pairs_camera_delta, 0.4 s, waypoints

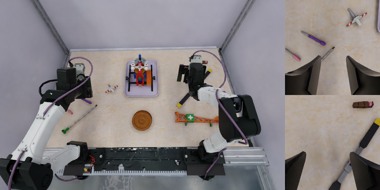R 271 -122 915, 11 -56 82, 99 6 -9, 87. L -288 -19 787, 0 -27 96, 100 -2 -1, 49. Camera 855, -2 -49 -87

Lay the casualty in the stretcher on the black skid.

R: position x=+125 y=-95 z=+68 rotation rx=-3.7 ry=-2.1 rz=-2.1 grip=+1 | L: position x=+2 y=+0 z=+0 rotation rx=+0.0 ry=+0.5 rz=+0.3
